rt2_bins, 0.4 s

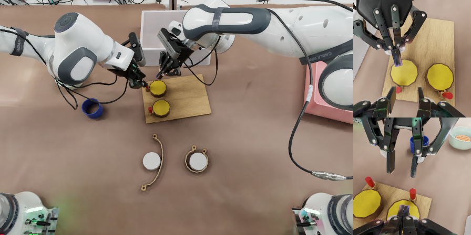R 510 58 97, -35 61 -71, 86 50 0, 0. L 469 119 127, 9 -43 -90, -96 -28 4, 33. Camera 19 -15 867, 37 1 -93, 0 -100 0

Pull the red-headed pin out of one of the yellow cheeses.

0 128 128 127 128 128 128 254 146 147 115 125 121 97 153
